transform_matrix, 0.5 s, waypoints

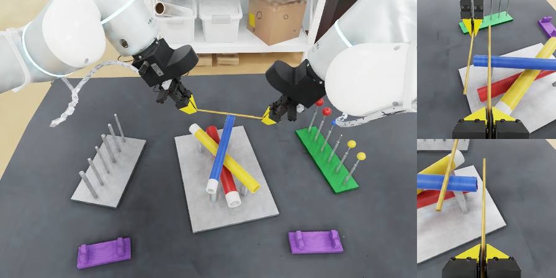R 686 -129 84, 10 49 -86, 98 -21 -1, 3. L 691 61 123, -11 -49 -87, -98 20 1, 4. Camera 183 23 592, 66 -1 -75, -2 -100 -1
right matrix: 0.182 0.978 0.099 0.686 0.845 -0.207 0.494 -0.129 0.503 -0.007 -0.864 0.084; gripper: 0.003
left matrix: -0.173 -0.979 -0.107 0.691 -0.848 0.203 -0.489 0.061 0.500 0.006 -0.866 0.123; gripper: 0.004

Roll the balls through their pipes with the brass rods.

right matrix: 0.181 0.978 0.100 0.686 0.844 -0.207 0.494 -0.129 0.504 -0.005 -0.863 0.084; gripper: 0.000
left matrix: -0.173 -0.980 -0.098 0.734 -0.849 0.199 -0.490 0.047 0.500 -0.001 -0.866 0.120; gripper: 0.000
